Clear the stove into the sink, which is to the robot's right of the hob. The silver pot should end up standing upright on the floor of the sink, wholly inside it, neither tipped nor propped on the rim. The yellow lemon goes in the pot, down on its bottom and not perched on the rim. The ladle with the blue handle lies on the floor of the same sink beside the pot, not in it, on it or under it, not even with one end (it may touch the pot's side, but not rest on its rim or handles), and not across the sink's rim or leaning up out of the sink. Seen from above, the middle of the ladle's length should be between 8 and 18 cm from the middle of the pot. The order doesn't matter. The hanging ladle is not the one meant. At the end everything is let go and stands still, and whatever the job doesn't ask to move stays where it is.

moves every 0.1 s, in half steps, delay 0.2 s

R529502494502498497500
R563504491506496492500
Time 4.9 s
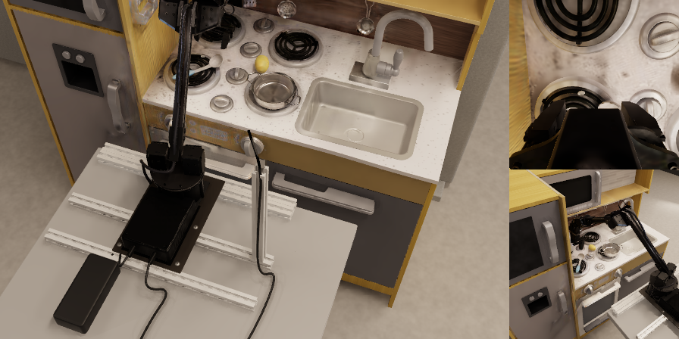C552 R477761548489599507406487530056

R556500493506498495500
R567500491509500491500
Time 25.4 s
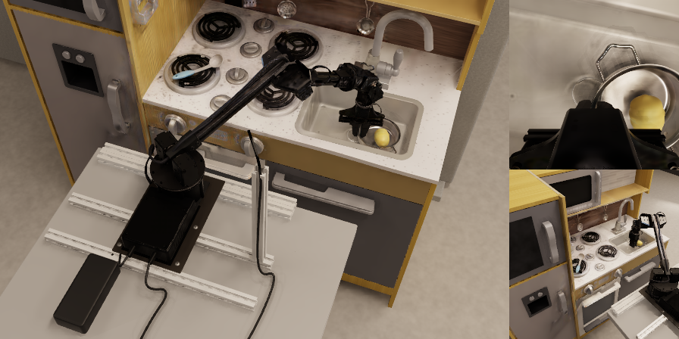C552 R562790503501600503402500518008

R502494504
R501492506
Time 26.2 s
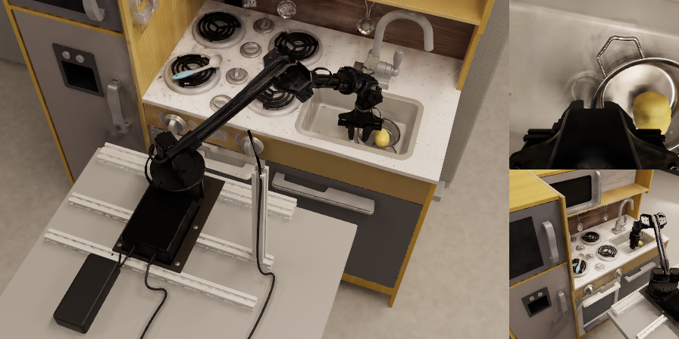C552 R562790501499600502402499519021

R456460518500508500510
R438460522499510502510
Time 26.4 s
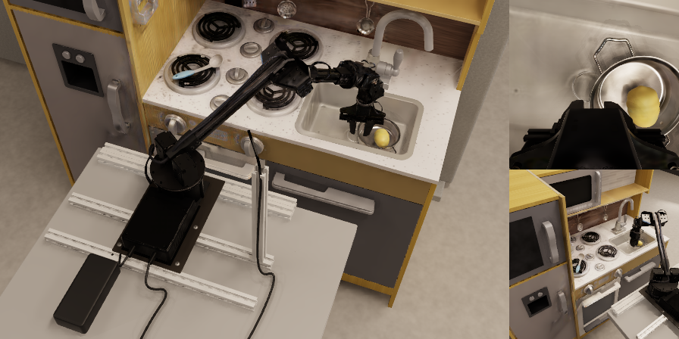C552 R562786501500600503402500521021

R439458528501508498506
R433458539501508498500
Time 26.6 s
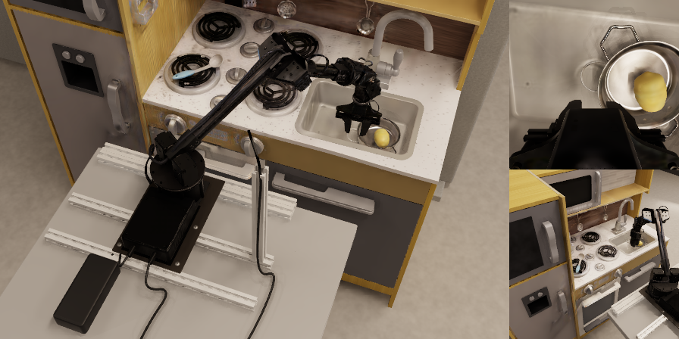C552 R558784500499600502404498527028

R429458538501510498500
R426460536501510498500
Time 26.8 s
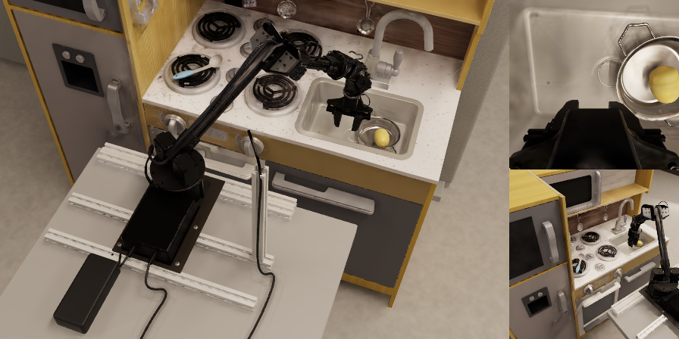C552 R553780502499600502405498532031

R447472526
R448470529501504498500
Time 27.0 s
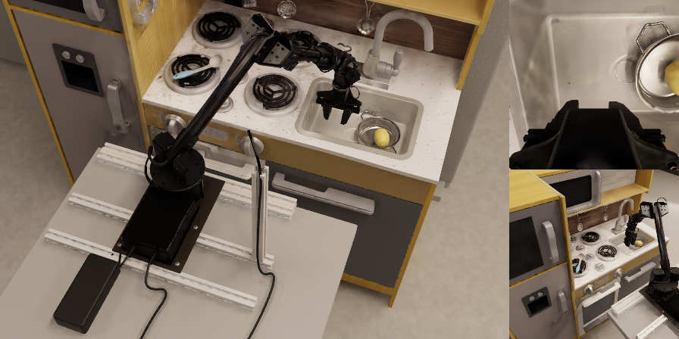C552 R547777504499600502407499538031

R438470529500512497500
R426464531498512499500
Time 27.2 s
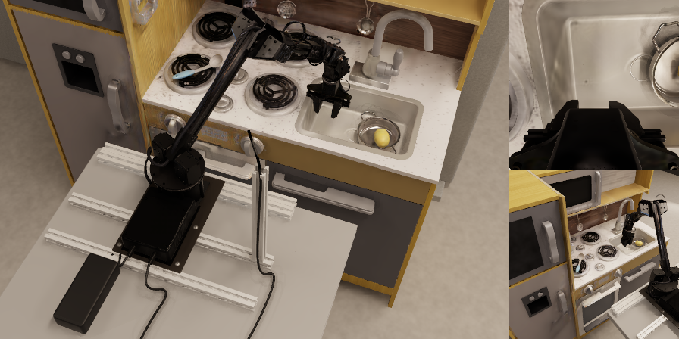C552 R542775506499600502408499540031

R443472528501504498500
R443474528501504498500
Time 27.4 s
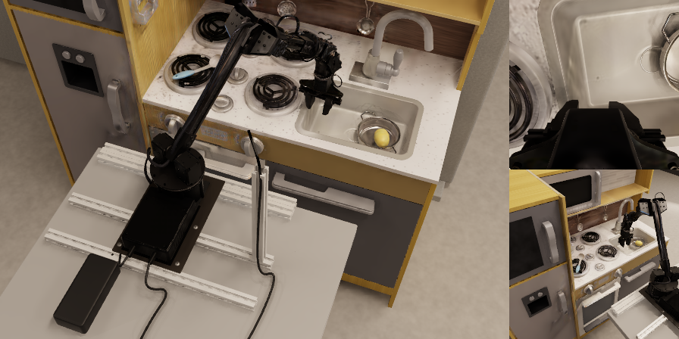C552 R537773508499600501412499547031

R434472527500512500500
R424468527500514500500
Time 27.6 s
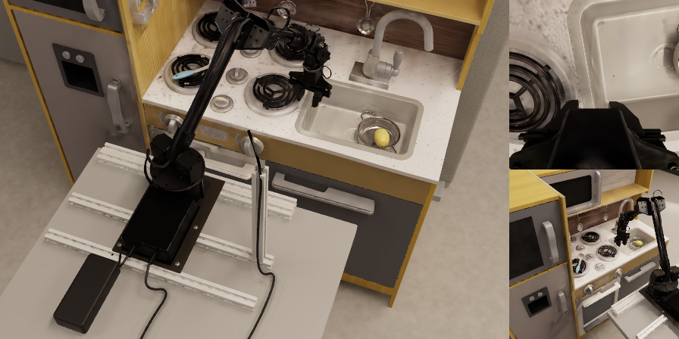C552 R532770510500600502413499550031

R443476526
R441476524501504498500
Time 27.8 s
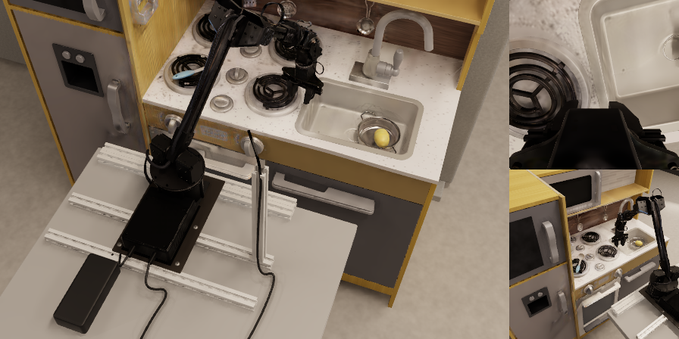C552 R527768511500600501417499556031

R432474523500514500500
R423470526500514500500
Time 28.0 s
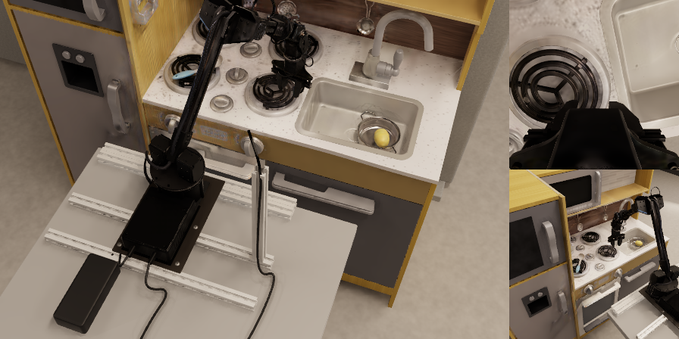C552 R522766514500600502419499559031

R441476524
R438480522500504500500
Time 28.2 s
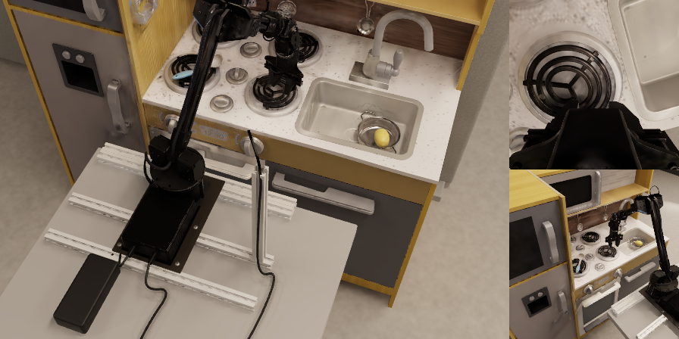C552 R517764515501600502424499565031

R429478521498512499500
R419474524498514499500
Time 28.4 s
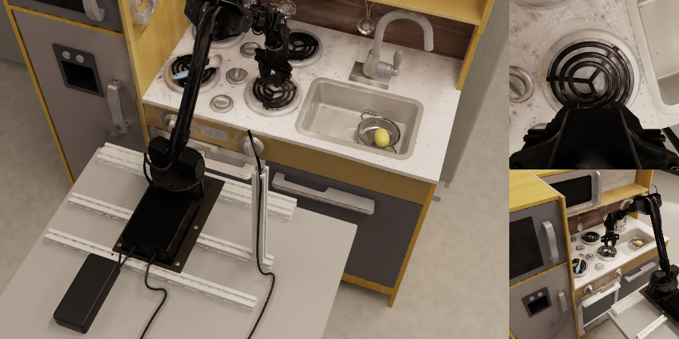C552 R512762518501600503426499568031

R436480518
R436482518500502500500
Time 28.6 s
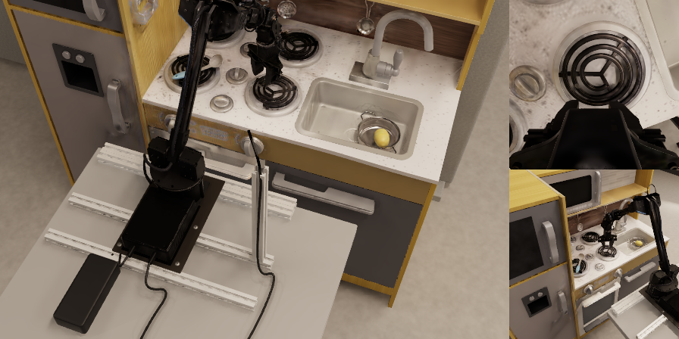C552 R507760519501600503432499574031

R428482518497512500500
R418478523497514500500
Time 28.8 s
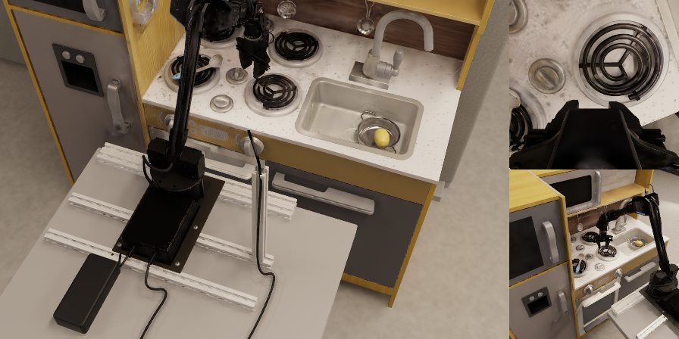C552 R502758521501600503434498576031

R437484519
R436488518500502500500
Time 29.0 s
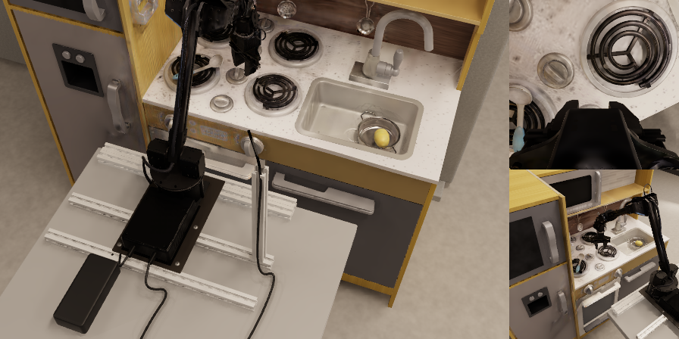C552 R496757522501600502441499581031

R428486522500510500500
R418484525500510500500
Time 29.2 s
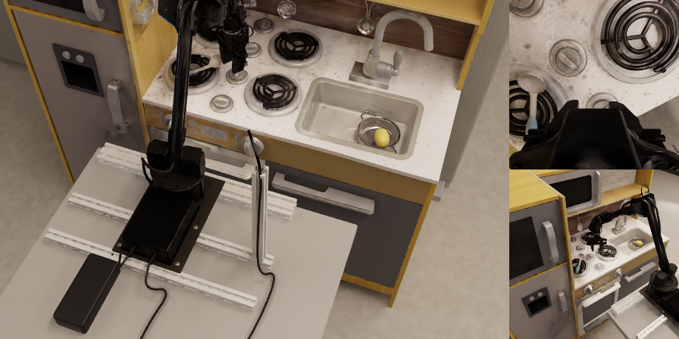C552 R491757523501600500443500582031

R436488521
R436498518501502498500
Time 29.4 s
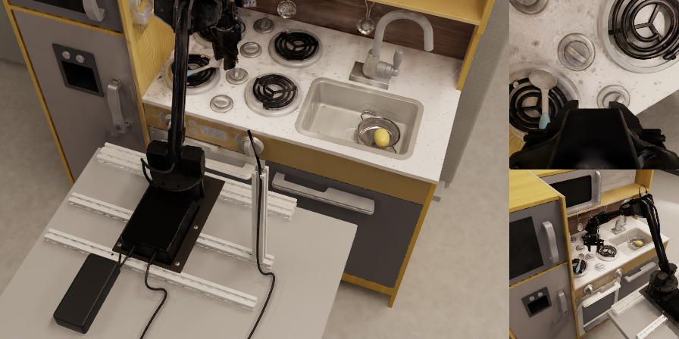C552 R485756525501600500449500586031

R433504519500508500500
R431506517500506500500
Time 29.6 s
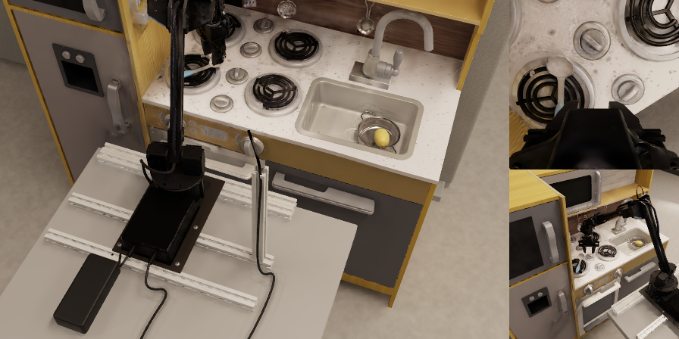C552 R480754527501600502451499587031

R447506509
R459518505496498499500
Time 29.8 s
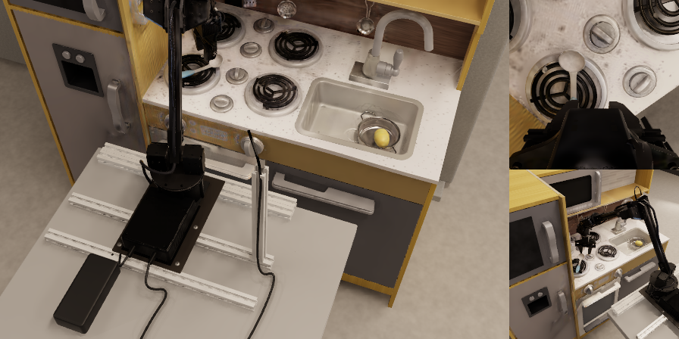C552 R475754530502600504455498589031

R464522506497502500500
R468522504
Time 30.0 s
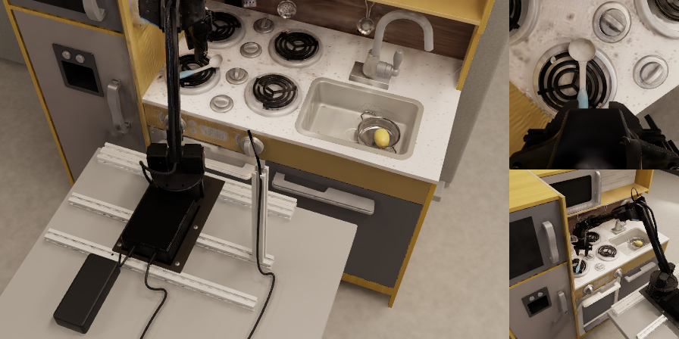C552 R471754531502600504456497590031

R476524500497500500500
R484520501
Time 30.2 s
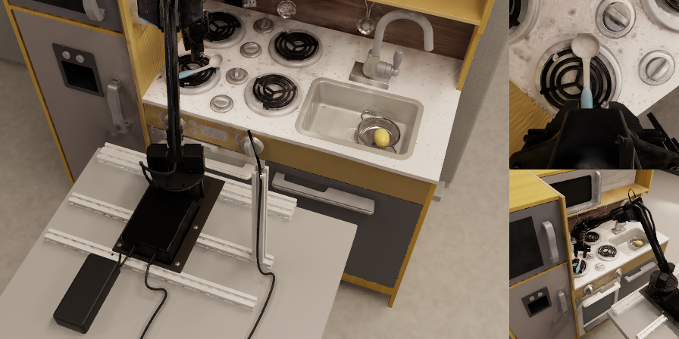C552 R469756531502600502457499590031

R486518502
R489518502500500500500
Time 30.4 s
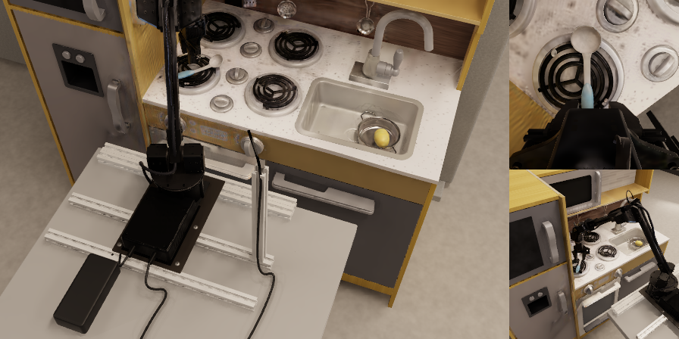C552 R467758531502600501458500591031

R487518501
R487518501498500499500
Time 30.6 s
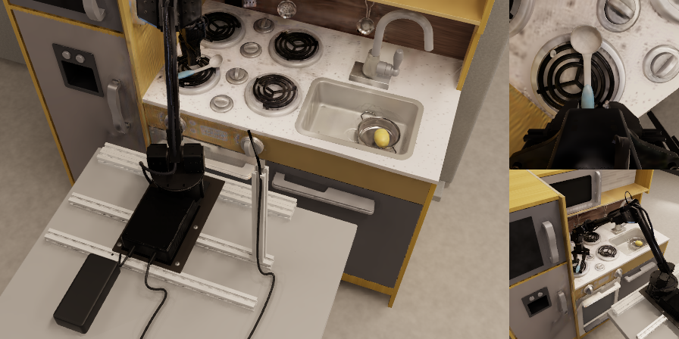C552 R467760531502600501458500591031

R487514501
R490508500
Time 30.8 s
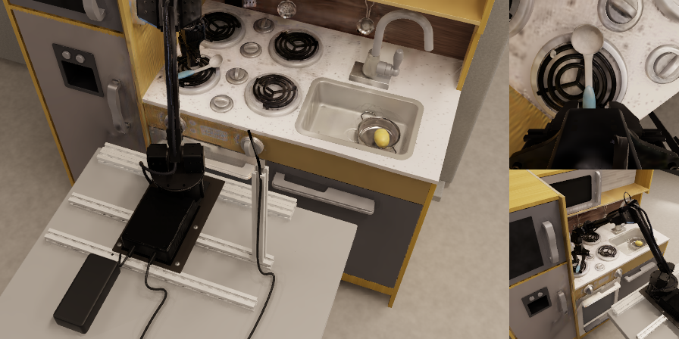C552 R467761531502600501459499591031

R492504501
R492502501
